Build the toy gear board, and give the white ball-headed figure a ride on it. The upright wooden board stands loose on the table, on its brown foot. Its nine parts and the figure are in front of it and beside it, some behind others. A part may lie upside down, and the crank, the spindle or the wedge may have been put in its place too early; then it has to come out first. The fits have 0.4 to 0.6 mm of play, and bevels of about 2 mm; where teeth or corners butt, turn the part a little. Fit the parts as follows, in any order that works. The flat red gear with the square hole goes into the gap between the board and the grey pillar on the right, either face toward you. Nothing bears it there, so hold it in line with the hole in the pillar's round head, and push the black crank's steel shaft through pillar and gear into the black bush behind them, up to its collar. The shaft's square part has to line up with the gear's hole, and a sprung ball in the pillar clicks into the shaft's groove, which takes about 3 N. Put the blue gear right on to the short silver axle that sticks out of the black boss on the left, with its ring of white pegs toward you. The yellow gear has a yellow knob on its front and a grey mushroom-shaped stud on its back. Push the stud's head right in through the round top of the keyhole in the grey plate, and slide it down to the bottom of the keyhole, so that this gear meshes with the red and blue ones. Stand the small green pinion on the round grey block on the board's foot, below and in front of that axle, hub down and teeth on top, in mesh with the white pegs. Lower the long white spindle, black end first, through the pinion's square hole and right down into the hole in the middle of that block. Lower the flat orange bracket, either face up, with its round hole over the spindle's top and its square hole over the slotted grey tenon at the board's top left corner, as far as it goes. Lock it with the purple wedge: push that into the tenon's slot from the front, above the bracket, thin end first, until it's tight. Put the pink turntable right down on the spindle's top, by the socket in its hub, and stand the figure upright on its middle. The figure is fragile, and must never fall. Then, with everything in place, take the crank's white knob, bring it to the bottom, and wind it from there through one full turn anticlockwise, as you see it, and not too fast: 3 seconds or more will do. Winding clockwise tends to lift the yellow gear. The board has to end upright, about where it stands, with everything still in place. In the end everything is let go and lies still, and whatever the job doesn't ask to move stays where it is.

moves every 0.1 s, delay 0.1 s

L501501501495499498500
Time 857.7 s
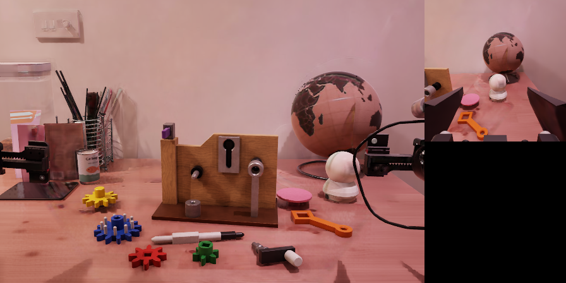C514 R573539397501503600400499501088 L422541400503505600400493504088

L501502502491497496500
L503503504486495493500
L504506505483494492500
L505508506482493491490
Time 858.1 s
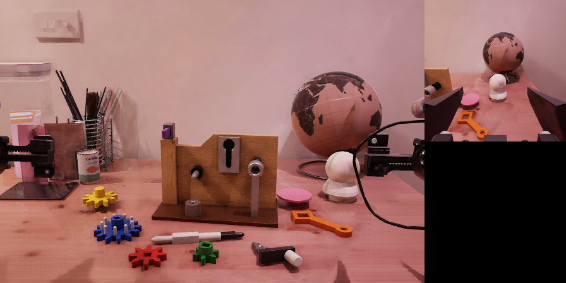C514 R573539397501503600400499501088 L423542401501518598400498501088

L505509507481493491490
L507509508481493490490
L508509508482493490494
L509510508482493490492
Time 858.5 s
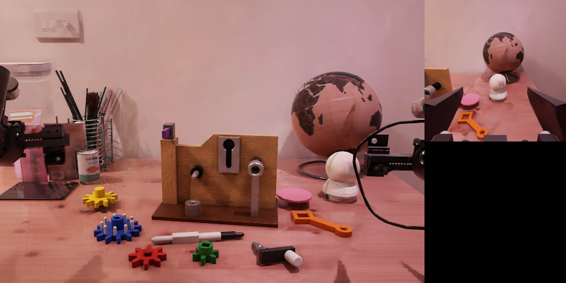C514 R573539397501503600400499501088 L426545404497542591400507493076

L509510508481493491495
L510511509481493491493
L510512508481493491495
L511512508481494490493
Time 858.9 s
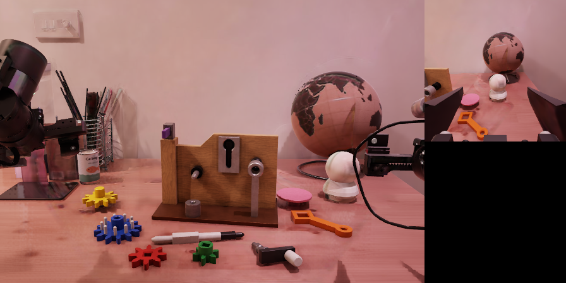C514 R573539397501503600400499501088 L430549407495563578403514482067

L512512508481494490495
L512512508481494490493
L512512507481494491495
L513512507481494491493
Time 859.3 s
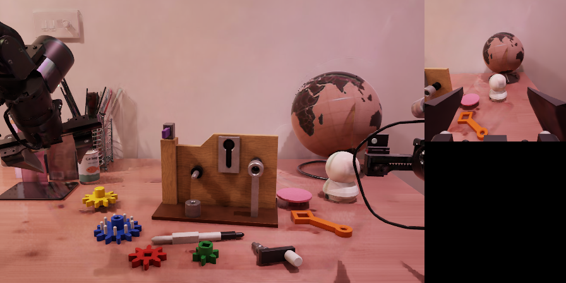C514 R573539397501503600400499501088 L434553411497580560406519471058

L513513506480494491495
L512513506480494491493
L512513505480494491495
L512513505480494491493
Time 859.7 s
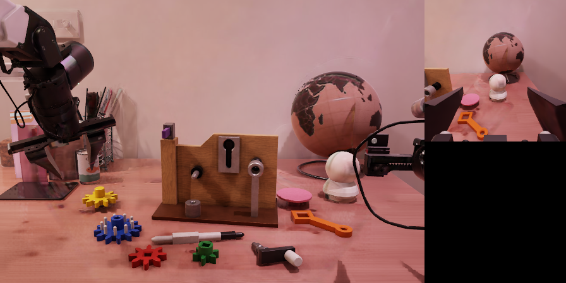C514 R573539397501503600400499501088 L439557414503592539410519460050

L512513505479494491495
L512514504479494491493
L512514503479494491495
L512514503479494491500
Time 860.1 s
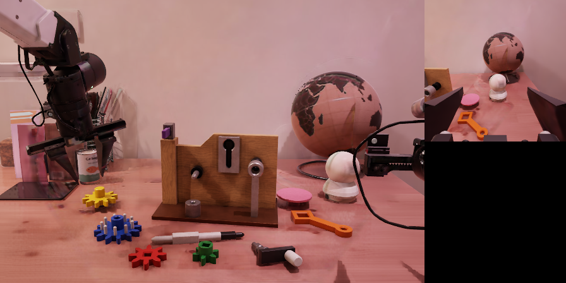C514 R573539397501503600400499501088 L443561418511598516416518449042

L511513503479494491500
L511514502479494492500
L511514500479494492500
L507510498485496495500
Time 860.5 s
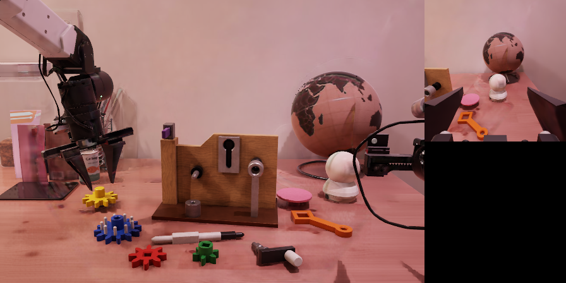C514 R573539397501503600400499501088 L448566421520598494421513439040

L505508497486497495500
L506508498486497495500
L506511497485496495500
L504507495490497497500
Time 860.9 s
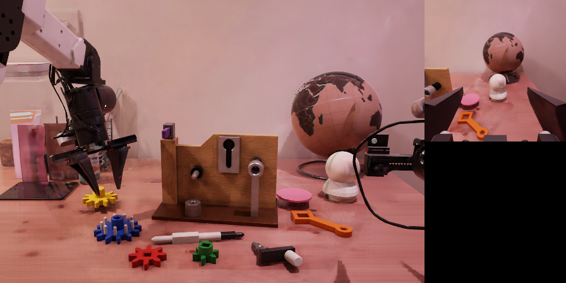C514 R573539397501503600400499501088 L450569422527594480425508435040

L503506495491498497500
L503506496490498497500
L503509496488497496500
L502509495488497496500
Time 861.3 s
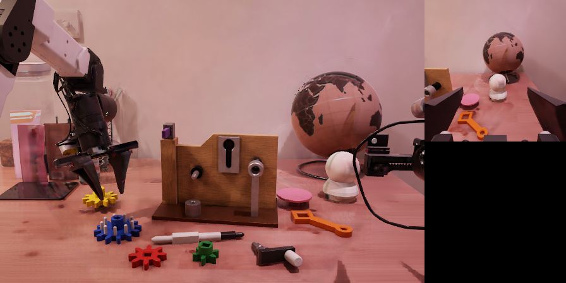C514 R573539397501503600400499501088 L451572422531591473427505432040

L502507495490498496500
L502504494493499498500
L501501494495500499500
L500501495496500500500
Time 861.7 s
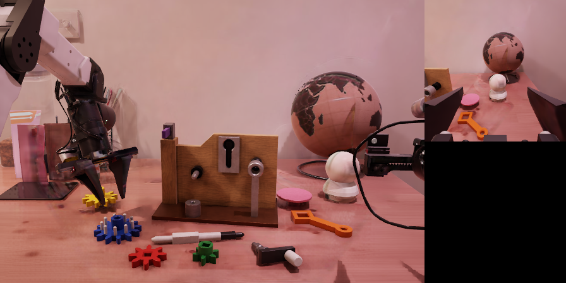C514 R573539397501503600400499501088 L452573422535588467429502430040

L500501495496500500500
L501502495496500500500
L501501496
L501500498
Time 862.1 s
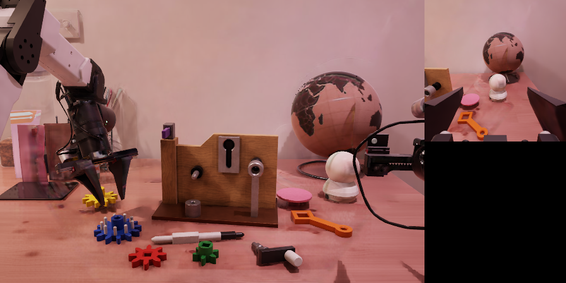C514 R573539397501503600400499501088 L452574421535587465429500430040

hold
hold
hold
hold
